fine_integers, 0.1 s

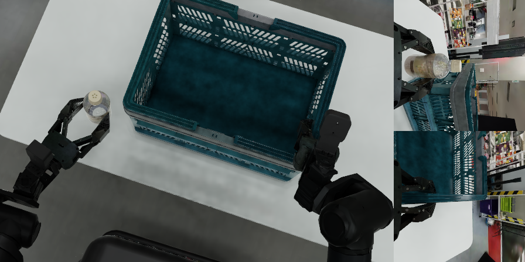R 503 -216 221, 68 -1 -73, -1 -100 0, 19. L 405 289 159, 95 -27 -15, -28 -96 -5, 53. Camera 150 -47 1333, 22 7 -97, 32 -95 0
50334,-21597,22085,29218,-186,11511,1917,40526,28869,15940,22500,-3794,19401,5348

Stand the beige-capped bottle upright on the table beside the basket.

50332,-21594,22086,29213,-181,11512,770,40155,28304,13129,22367,-2983,19670,4758
